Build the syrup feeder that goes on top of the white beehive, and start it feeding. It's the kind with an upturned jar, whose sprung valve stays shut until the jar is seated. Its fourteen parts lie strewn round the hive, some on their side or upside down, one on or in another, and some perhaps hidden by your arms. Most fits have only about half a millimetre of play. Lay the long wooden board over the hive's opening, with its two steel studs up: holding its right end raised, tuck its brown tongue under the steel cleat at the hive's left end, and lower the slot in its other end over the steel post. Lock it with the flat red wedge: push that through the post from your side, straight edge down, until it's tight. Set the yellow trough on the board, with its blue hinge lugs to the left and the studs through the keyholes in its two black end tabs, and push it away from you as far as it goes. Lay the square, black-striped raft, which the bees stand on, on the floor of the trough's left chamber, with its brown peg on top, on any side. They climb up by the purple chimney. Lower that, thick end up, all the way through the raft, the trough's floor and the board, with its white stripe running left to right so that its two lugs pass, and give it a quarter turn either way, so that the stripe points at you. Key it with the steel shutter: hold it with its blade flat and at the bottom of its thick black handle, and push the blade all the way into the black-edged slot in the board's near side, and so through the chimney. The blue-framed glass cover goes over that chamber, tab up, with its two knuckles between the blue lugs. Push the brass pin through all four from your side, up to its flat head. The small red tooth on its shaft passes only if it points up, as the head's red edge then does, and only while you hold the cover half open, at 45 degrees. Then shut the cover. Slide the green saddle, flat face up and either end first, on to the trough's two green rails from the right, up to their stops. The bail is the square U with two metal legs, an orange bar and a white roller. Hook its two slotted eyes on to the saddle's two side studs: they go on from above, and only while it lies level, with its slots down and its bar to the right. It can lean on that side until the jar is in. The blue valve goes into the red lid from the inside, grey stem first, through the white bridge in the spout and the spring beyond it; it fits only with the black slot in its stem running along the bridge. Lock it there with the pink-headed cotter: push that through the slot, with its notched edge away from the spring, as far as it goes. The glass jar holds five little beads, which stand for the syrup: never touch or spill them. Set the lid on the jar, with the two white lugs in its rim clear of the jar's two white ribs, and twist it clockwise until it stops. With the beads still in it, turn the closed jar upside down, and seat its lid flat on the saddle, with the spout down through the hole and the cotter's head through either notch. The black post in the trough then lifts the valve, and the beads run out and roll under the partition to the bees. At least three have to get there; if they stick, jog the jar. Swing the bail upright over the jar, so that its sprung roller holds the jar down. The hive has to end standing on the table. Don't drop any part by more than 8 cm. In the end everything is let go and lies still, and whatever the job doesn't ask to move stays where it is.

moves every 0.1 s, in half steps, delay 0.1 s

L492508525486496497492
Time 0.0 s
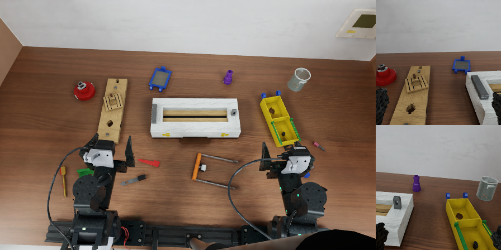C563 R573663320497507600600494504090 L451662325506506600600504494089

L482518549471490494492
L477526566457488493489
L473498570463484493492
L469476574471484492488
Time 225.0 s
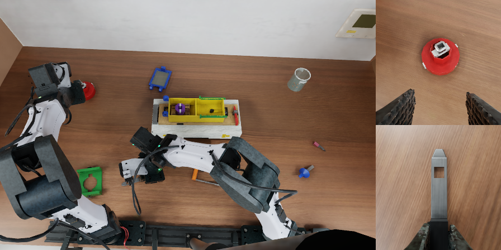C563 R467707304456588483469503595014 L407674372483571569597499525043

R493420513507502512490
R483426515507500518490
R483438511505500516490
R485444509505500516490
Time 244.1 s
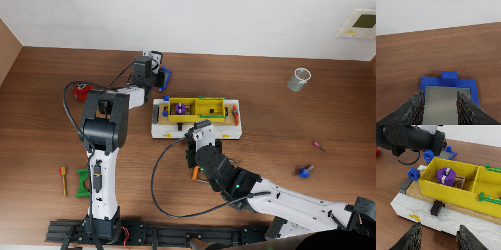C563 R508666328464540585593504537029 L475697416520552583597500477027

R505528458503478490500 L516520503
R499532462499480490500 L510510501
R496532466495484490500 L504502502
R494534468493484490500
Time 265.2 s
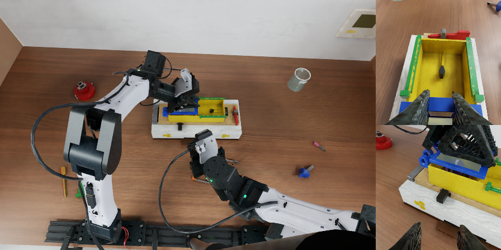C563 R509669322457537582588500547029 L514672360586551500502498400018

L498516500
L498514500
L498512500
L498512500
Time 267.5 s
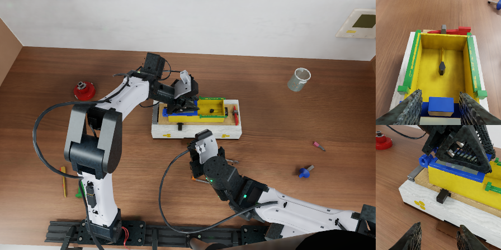C563 R509669322457537582588500547029 L514674360586550500502497400031

hold
L502496502
L500488502
L500478502
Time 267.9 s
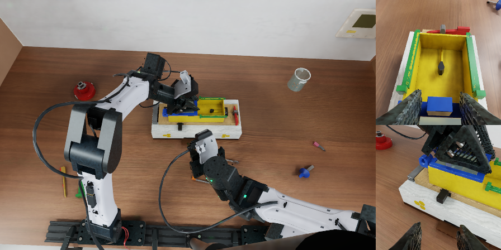C563 R509669322457537582588500547029 L514674360586551500502496400032

L500468504
L503460508508500499500
L488444507506494502500
L472428504504488504500
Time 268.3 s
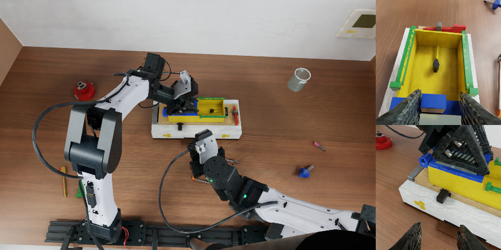C563 R509669322457537582588500547029 L513674358585552497502492400032

L450430496499478508500
L427434491497470512500
L433444491497472508500
L433464483491472511500
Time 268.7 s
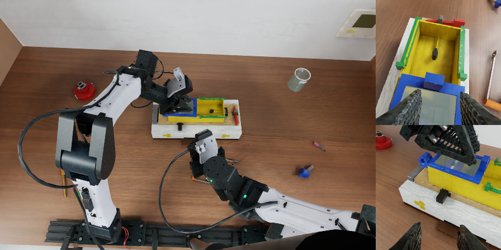C563 R509669322457537582588500547029 L506670357582557502512487402032

L428480475485470513500
L436482479489474511500
L432478481491472513500
L428480475489470515500
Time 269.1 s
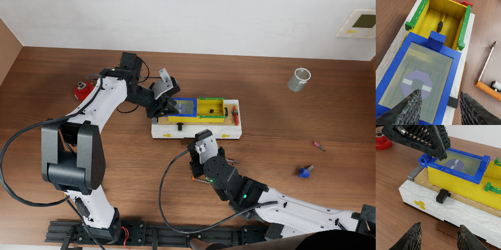C563 R509669322457537582588500547029 L495670353577564506526478406032

L438480478491474513500
L434480479491472513505
L428486475487470515505
L436486479491472513500
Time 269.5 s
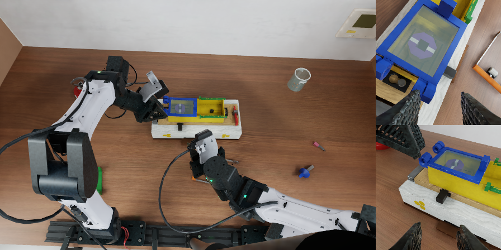C563 R509669322457537582588500547029 L485671349570571509540471413035

L434486481491472515500
L428490473487470517500
L436490477491474515500
L432492479491472517500
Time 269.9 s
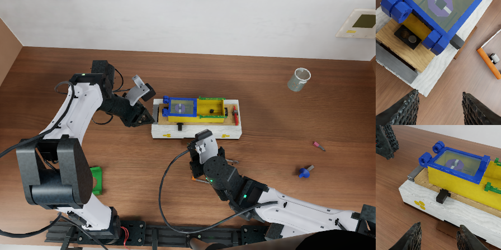C563 R509669322457537582588500547029 L474672345563577510554465424037

L428494473487470517500
L436494477491474515500
L432496477491472517505
L428498473487470519505
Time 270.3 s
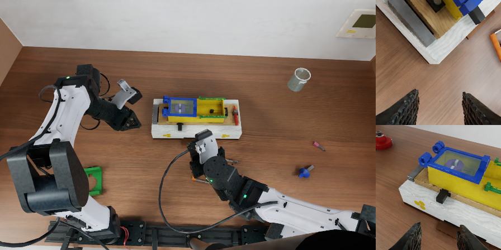C563 R509669322457537582588500547029 L463674341555583510567463435038

L436496477489474517500
L432498477489472519500
L426500473487470519500
L434498477491472517500
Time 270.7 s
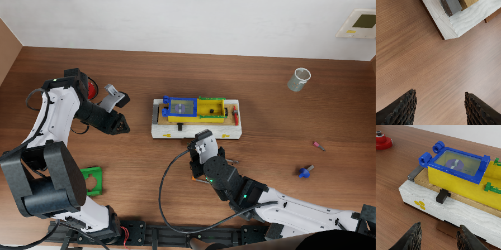C563 R509669322457537582588500547029 L453676337547588507577463449041

L432500475489472519500
L428502471485470521500
L434502475487474519500
L430506475487472521500
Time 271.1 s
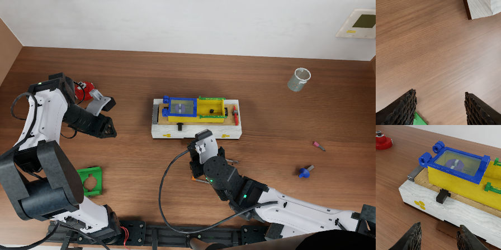C563 R509669322457537582588500547029 L442678333539592505586465464041

L424510473485470521500
L432508475485472519500
L430514473481472519500
L424516473479470520500
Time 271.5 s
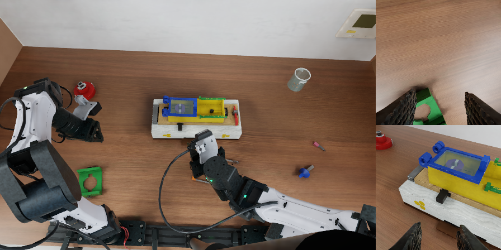C563 R509669322457537582588500547029 L431681329531595502593470479041

L430512479483472519500
L424510481485472521505
L418508482486470523505
L423506486488472523500
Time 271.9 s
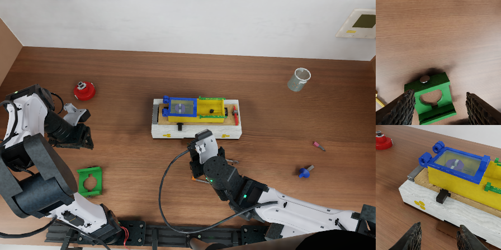C563 R509669322457537582588500547029 L422685324525597493597475495044

L419506486486472525500
L413508486486470527500
L419506490488472525500
L419508488488472525500
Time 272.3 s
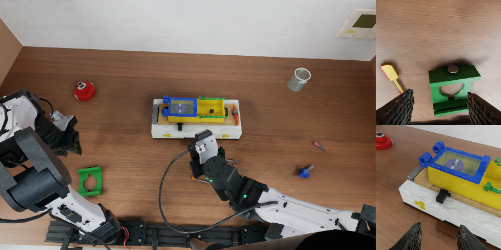C563 R509669322457537582588500547029 L411689319519597485598482511045

L423506490488474525500
L425506489490476523500
L433502495492480523500
L448504500497486520500
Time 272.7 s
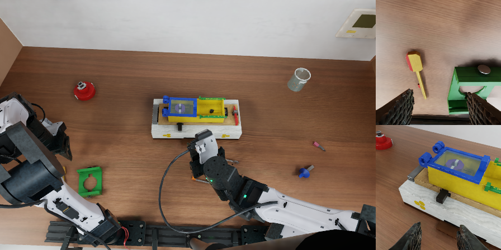C563 R509669322457537582588500547029 L403693315516596477597490523045

L460506503501488518500
L470508502501492514500
L478510498501492510500
L481512493499492508500
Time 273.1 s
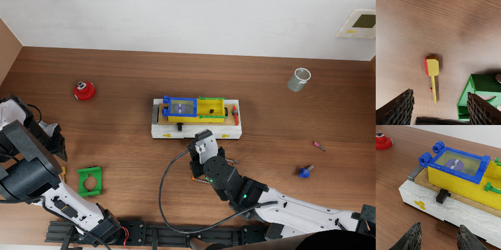C563 R509669322457537582588500547029 L399695315512597477596495527045

L485514491499492508500
L487516489498494506500
L489514489498494506500
L489508491498494506500
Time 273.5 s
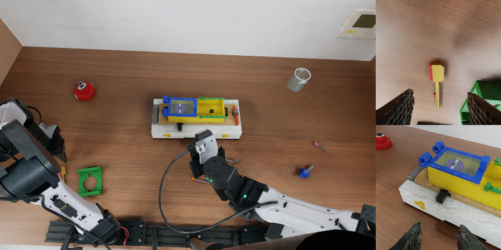C563 R509669322457537582588500547029 L397697315510597477596497528045

L490502495498496506500
L490500497498496506500
L492500497500496506500
L490498497500496506500
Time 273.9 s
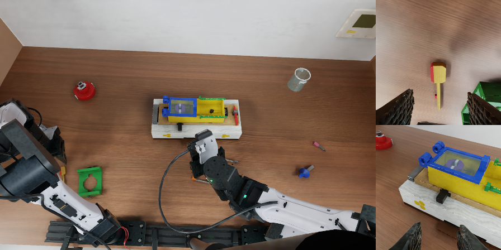C563 R509669322457537582588500547029 L397698314510596476596497529045

L494498496
L494496498
L498496500
hold
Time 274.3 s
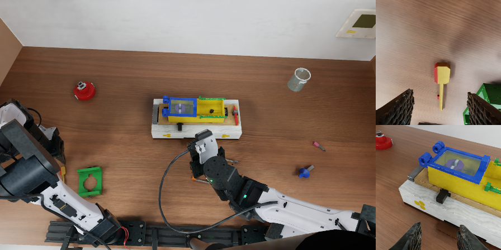C563 R509669322457537582588500547029 L396699314509596475595499530045

hold
L498496502
L498496502
L498496502
L500496502
L500496500
L500496500
L500496500
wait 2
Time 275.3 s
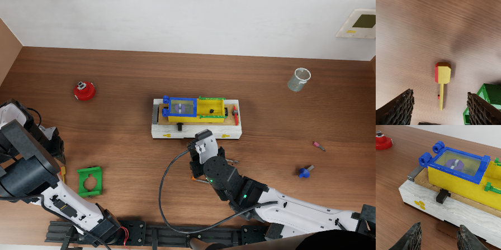C563 R509669322457537582588500547029 L396698314509597476595499530045

hold
hold
L500508498
L502516496
L504522494500500498500
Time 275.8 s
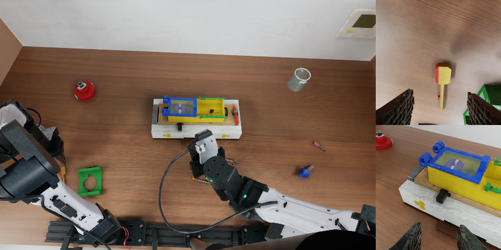C563 R509669322457537582588500547029 L396699314508597476595500530045

L505522492
L506524494500500496500
L506526494
L506526494
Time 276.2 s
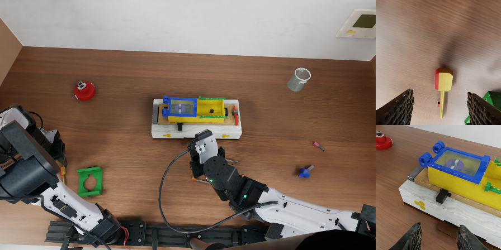C563 R509669322457537582588500547029 L396702313508597477595500531045

L508526493
L508524493
L506524494
L506526494498502494500
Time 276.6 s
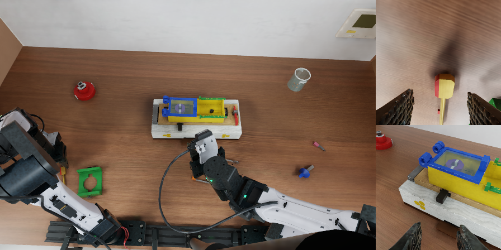C563 R509669322457537582588500547029 L396705312507597477595500532045

L508526493498502494500
L508522493498502494500
L508518495496502494500
L506516498498502494500
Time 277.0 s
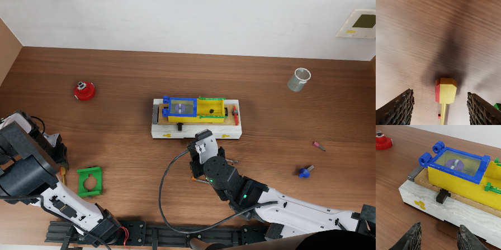C563 R509669322457537582588500547029 L396706311507597478595500532045

L506514498498502494500
L506514498498502494500
L508514497496502494500
L506514498496502494500
L506512498498500494500
L504506500
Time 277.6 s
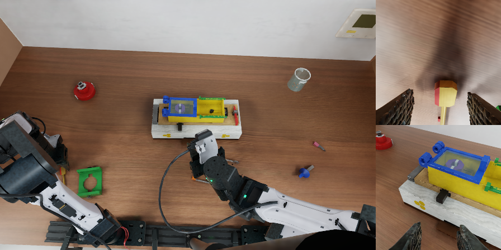C563 R509669322457537582588500547029 L397708311508597477595499531045

hold
hold
hold
L500500502500500500460
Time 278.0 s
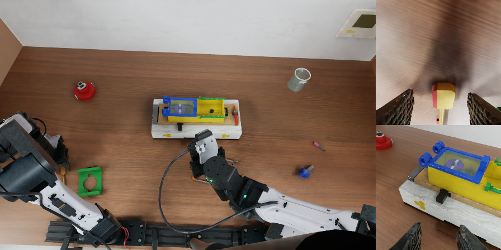C563 R509669322457537582588500547029 L397708311509597477595498531045

L500500502500500500460
L498500502500500500478
L498498502500500500483
L498500502500500500484
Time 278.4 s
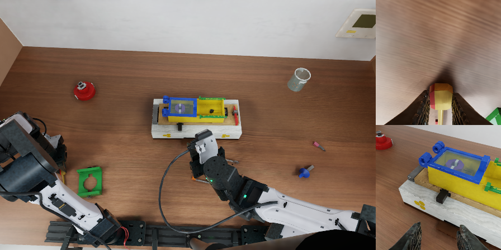C563 R509669322457537582588500547029 L397708311510597477595498531018

L496500502500500502484
L498476502
L500452502
L496432506
L487418517509500507490
L485432521511500511490
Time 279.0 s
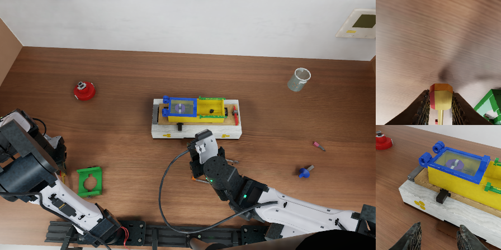C563 R509669322457537582588500547029 L399704309514595472595495531018

L483450521513500511490
L489468517509500509490
L491472513509500507490
L491474513509500509490
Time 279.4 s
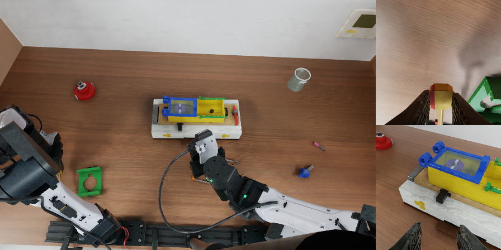C563 R509669322457537582588500547029 L398700310513596473595496531018

L491474513509500509490
L491476513507500508490
L493484509504500506490
L498494502
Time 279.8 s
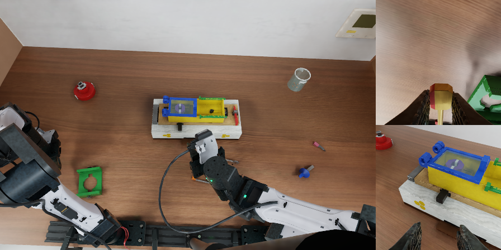C563 R509669322457537582588500547029 L397697311510597477595498531018

hold
hold
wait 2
R491488481494500506500 L530492502507506491490
R481478461487498513500 L561484508517510483490
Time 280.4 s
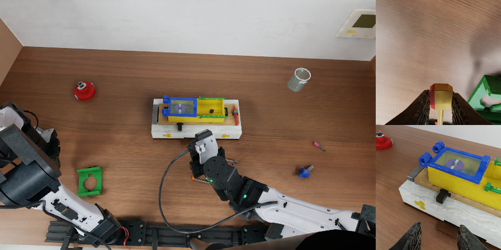C563 R509670322457538582588500547029 L397696311509597478595498531018

R477464460487500519500 L573482507518512479490
R470448468490504529500 L585486508520516472490
R468450468488504529500 L593488507522518468490
R472460472488504525500 L589492506520516470490
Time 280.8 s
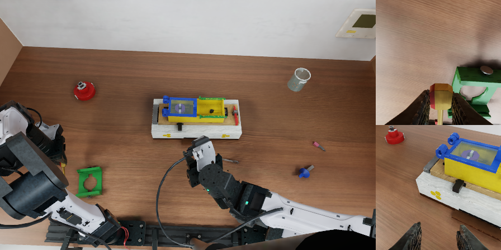C563 R506668315453542578587505549029 L404692313513598486596491527018

R476472498491506521500 L591488509522516470490
R480482522497506514500 L595486509524518468490
R482494527499506508500 L587488508522516468490
R487496521 L589486510524516468490
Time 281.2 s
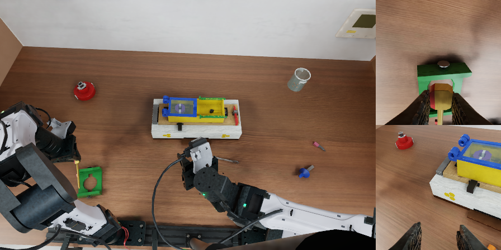C563 R502666313450542576586515549029 L418688315524597498596477516018

R491492513 L595484511526518466490
R491486511500502506500 L587486510522516470490
R491486511500502506500 L589484512524516468490
R493488509 L593484511524518466490
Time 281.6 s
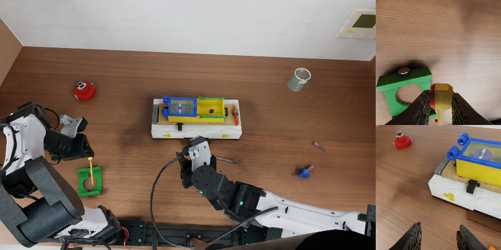C563 R501667314451542576586515548029 L428684317533594507594466505018

R493488509 L587486508522516468490
R495490508 L589482510522516468490
R498494504 L593480509524516466490
L585482510522514468490
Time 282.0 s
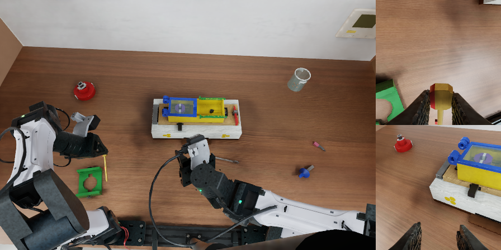C563 R500665315450541577587516547029 L441680319546587515589455492018

L587480510524514466490
L591478509524514466490
L585480506520512466490
L587478506517512465490
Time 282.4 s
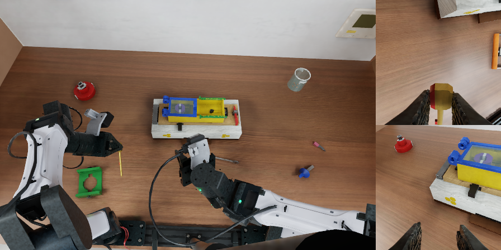C563 R500665315450541576586517547029 L452677321555580522583449478018

L591476507517512465490
L582480502513512465490
L584476500513512465490
L588476502513514463490
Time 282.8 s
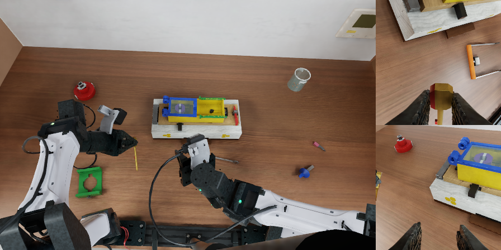C563 R500665315450541576586517547029 L465672325567569528574444462018

L582478496510512465490
L582480492508512465490
L578482492506512466490
L574484491502512468490
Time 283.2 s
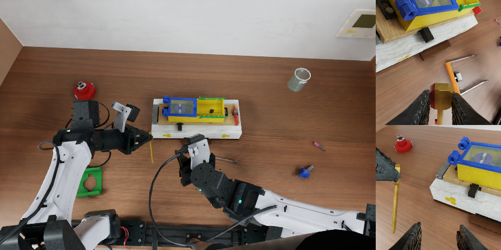C563 R500665315450541576586517547029 L478667327577555533563443447017

L549496486492508475490
L541500485490508479490
L539502487495508480490
L539500487497510482490
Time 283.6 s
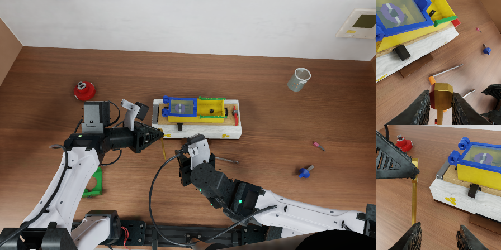C563 R500665315450541576586517547029 L486664328583546532555441441018

L533504486495508484490
L527506488495508486490
L525508486493508488490
L523510486493508490490
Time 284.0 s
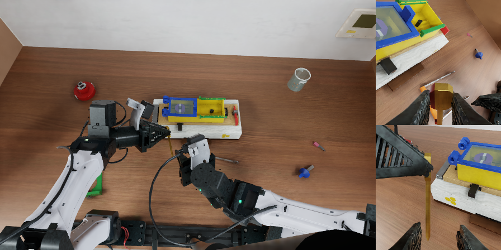C563 R500665315450541576586517547029 L490662329586540532550441437017

L521510488495508490490
L521512488495506490490
L517514487493506492490
L511518485490506495490
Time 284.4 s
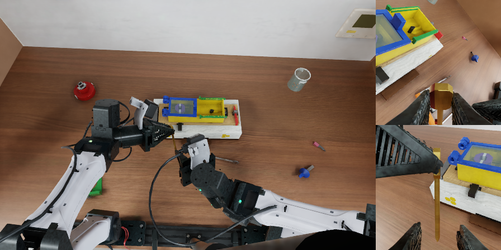C563 R500665315450541576586517547029 L493661329588536531547441435017

L505518488492504495490
L505516490492504497490
L505518488492504497490
L505516488494506496490
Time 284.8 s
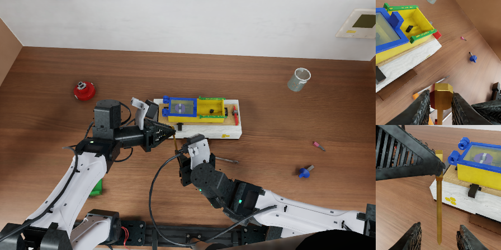C563 R500665315450541576586517547029 L494661329588535531547440435017

L503516490494504496490
L504510496
L502508498
L500506500
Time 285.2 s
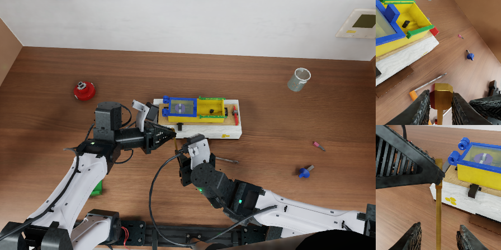C563 R500665315450541576586517547029 L494662327589535528545438436017

hold
hold
hold
hold
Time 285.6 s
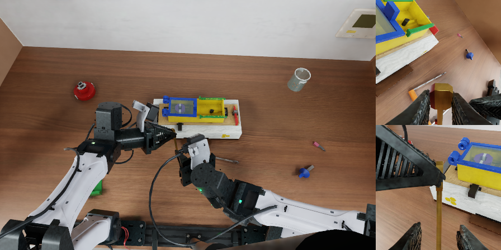C563 R500665315450541576587517547029 L494663327590535528544437436017

R494504506
R491506513
R487512519
R483520519
R483524517
R483522517
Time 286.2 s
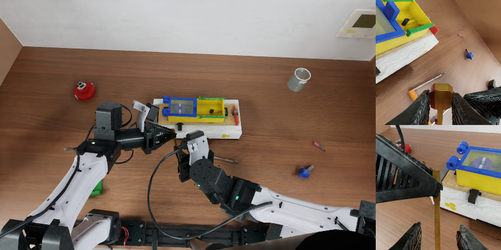C563 R499665318451540577587519546029 L494663327590535528544437436017

R487518511
R487518509
R487516509
R487516511
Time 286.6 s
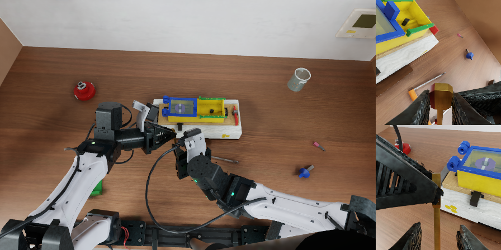C563 R498667320451540577587519546030 L494663327590535528544437436018

R487518511
R487518511
R487520511
R490518507
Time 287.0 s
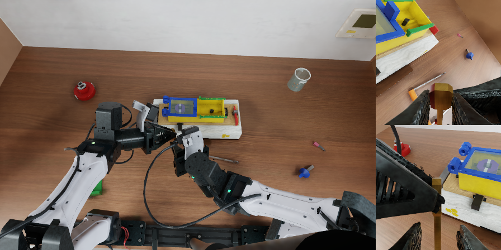C563 R496668322450540577587519546030 L494663327590535528544437436018

R492516503
R494512500
R494512500
R494512500
R494514500
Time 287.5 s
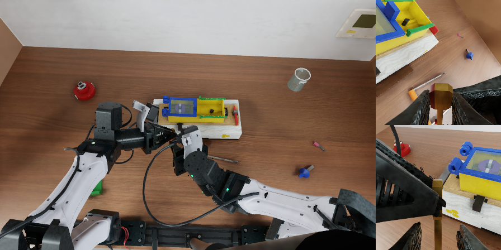C563 R496668323450540577587518546030 L494663327590535528544437436018

R496510500
R498506500
hold
hold
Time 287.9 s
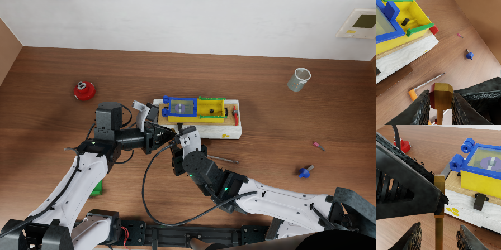C563 R495669323450541576587517547030 L494663327590535528544437436018

hold
R500500500500500500470
R500500500500500500470
R500500500500500500492
